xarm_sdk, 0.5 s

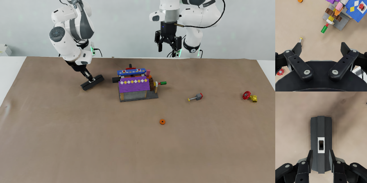R 381 -284 70, -18 17 -97, 76 64 -2, 34. L 383 143 251, 29 6 -96, -73 -63 -26, 88. Camera 1073 -34 853, -60 3 -80, 2 100 3
right.set_servo_cartesian([380.8, -283.5, 69.7, -178.6, -14.3, 129.8])
right.set_gripper_position(333)
left.set_servo_cartesian([383.1, 142.7, 251.3, -164.9, -7.8, -51.3])
left.set_gripper_position(850)

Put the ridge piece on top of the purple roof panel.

right.set_servo_cartesian([373.3, -277.4, 48.3, -180.0, -15.0, 130.3])
right.set_gripper_position(331)
left.set_servo_cartesian([378.3, 222.3, 265.3, -171.2, -7.7, -38.9])
